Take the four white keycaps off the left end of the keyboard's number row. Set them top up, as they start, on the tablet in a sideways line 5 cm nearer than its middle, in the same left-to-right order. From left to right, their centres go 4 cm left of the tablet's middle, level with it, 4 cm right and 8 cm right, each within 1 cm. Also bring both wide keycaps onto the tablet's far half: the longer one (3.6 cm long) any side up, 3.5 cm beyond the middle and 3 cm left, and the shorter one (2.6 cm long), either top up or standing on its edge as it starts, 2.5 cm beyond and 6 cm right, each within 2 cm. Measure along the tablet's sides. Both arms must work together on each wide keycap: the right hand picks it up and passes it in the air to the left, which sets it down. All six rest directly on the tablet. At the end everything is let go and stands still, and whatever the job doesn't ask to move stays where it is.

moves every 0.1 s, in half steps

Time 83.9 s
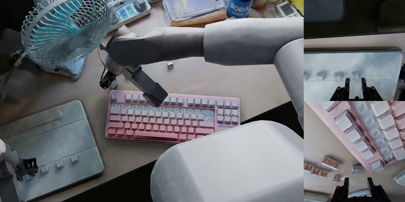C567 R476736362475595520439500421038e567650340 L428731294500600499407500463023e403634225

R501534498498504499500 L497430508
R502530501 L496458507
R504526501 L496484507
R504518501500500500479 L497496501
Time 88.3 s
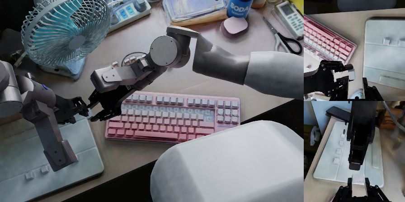C567 R466720329425555464453494588025e592673330 L463709325530594513413533463028e406630246

R498510474470526519490 L514520509
R499506485484514509490 L509520505
R503508492496504501490 L506518502e501518504
L502512501e500516500
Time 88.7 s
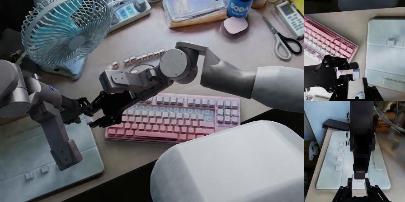C567 R466721327419547466461500592025e596678326 L465712326531594513413533464028e406632248

L500504500
hold
hold
hold
L499514502501500498500
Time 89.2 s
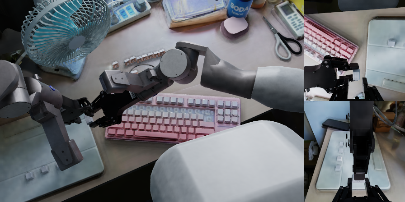C567 R466721327419547466461500592025e597678326 L465713327531594514413534464028e406633248

L501526503
L506528502
L509526503
L506516500500500500480
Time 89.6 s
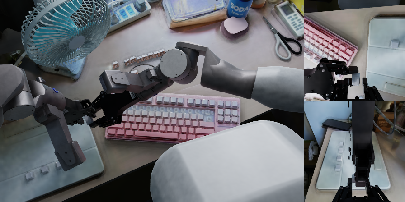C567 R466721327419547466461500592025e597679326 L466718327531594514413534464024e407635249

L503508499500500500480
L501502498501500498488
L501502498499500497494
L501500498498500499494
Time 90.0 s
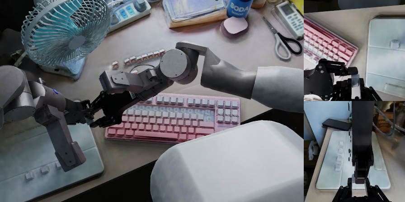C567 R466721327419547466461500592025e597679326 L466718327532594514413535464015e407635249

L501500498500500500494
hold
hold
hold
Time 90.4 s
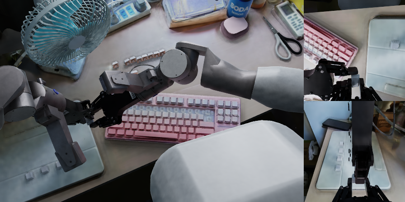C567 R466721327419547466461500592025e597679326 L466718327532594514413535464015e407635249

hold
R500500500500500500523
R500500500500500500523
R500500500500500500517
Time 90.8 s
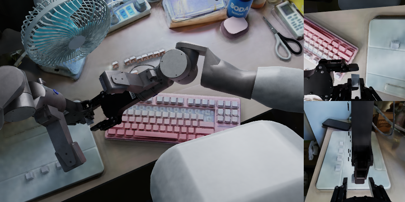C567 R466721327419547466461500592045e597678326 L466718327532594514413535464015e407635249

hold
hold
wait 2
R521492512498504499500 L487488495499500504490
R543484523498508499500 L471476492496500507490
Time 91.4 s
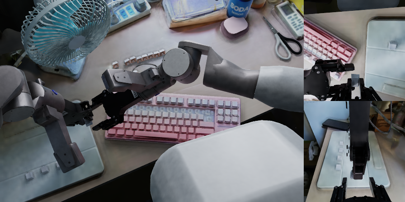C567 R469720328418547467463500593046e599678325 L465717326531594513413533464015e407635249

R544486538498526495500 L438506489490500522490
R534490541497544490500 L412544487487500538490
R526494536495554490500 L413564483484502539490
R521496537493560489500 L425566485486502533490
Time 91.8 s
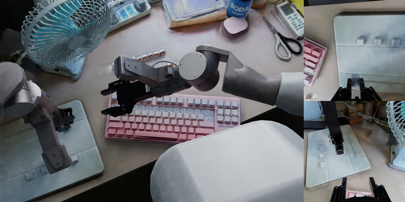C567 R475719339415553496497504600046e608680320 L448725323508600504408509462015e407634252

R518500534491562489500e502556437 L451566489491500520490
R516500533491562489500e479572427 L477564492494500511490
R513504530490564492500 L492548497
R516508533490564492500 L499534497
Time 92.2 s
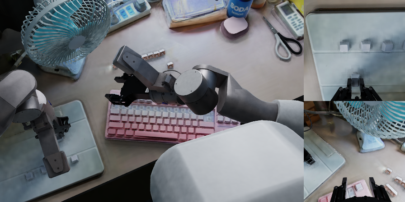C567 R480720350428561533545505589046e603692307 L444736321500600500407500463015e409637255

R521514532491562490500 L499518502500500500514
R521516537491562490500 L499508502500500500511
R522524539490564492500 L499502502500500500508
R526532541488564492500
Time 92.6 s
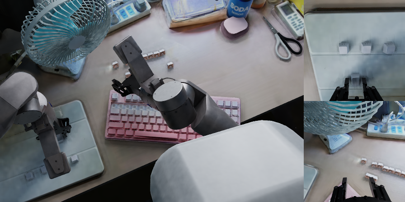C567 R487724360456568558581503558046e585702291 L444738321501600500407501462025e409638256

R526538536491560490500
R522538535492556491500e414498473
R512540521493534496500e453494496
R504536514496516499500
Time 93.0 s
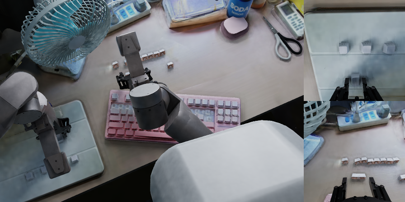C567 R491732366480573565596500529046e571703285 L444738321501600500407501462025e409638256

R504522508498508499500
R499506502 Le502490505
R499496502 Le502490505
L497498501
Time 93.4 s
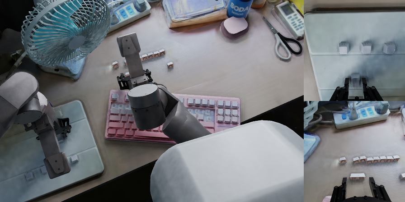C567 R491734367481573565596500527046e570703285 L444738321501600500407500463025e409637256

hold
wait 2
R497506508 L500470500
R497516516500502500500 L500442500
R499524515 L498430506
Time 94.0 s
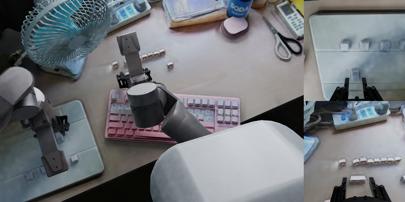C567 R491735369482573566596501526046e570702285 L444731321501600499407500462025e409634255

R499526510 L498430506
R501526504 L499458504
R502524501 L499486504
R503516499501500498480e512498515 Le502480505
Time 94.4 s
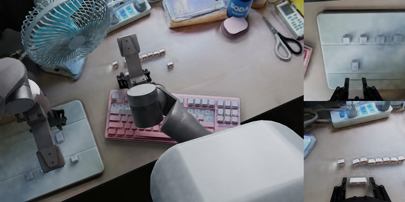C567 R490739369482573566597501526043e570702287 L444724322501600500407501462025e408631254

R503512499501500498480e511498517 Le504476506
R501504503501500498486
R500504500501500498492
R499502497500500500492
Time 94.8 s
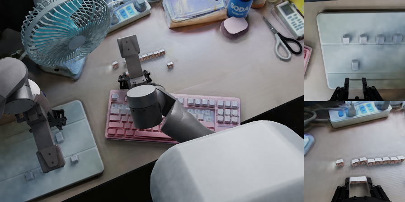C567 R491740370483573566597500525035e571702288 L443724322500600500407500462025e409628255

R499498497500500500492
R499484496
R500470494
R502458488 Le504484506
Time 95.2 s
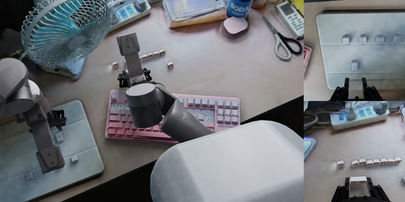C567 R491735369483573567597499525035e571702288 L444724322501600500407501462025e409628255

R506452483 Le504482506
R503470486
R500492494
R501506496
